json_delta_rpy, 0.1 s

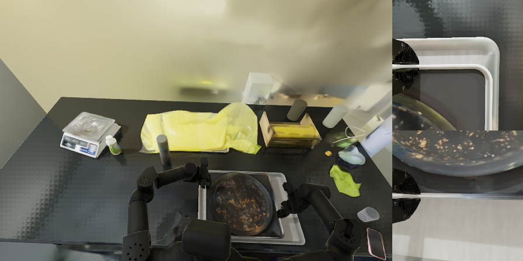R 333 -480 53, -9 10 -99, 6 -99 -10, 5. L 473 -5 58, 10 -10 -99, 6 -99 11, 5. Camera -42 39 1235, 65 4 -76, 9 -100 2

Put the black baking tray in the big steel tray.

{"right": {"position": {"x": 0.0, "y": -0.3, "z": -0.5}, "grip": 0.00}, "left": {"position": {"x": 0.1, "y": -0.2, "z": -0.7}, "grip": 0.00}}
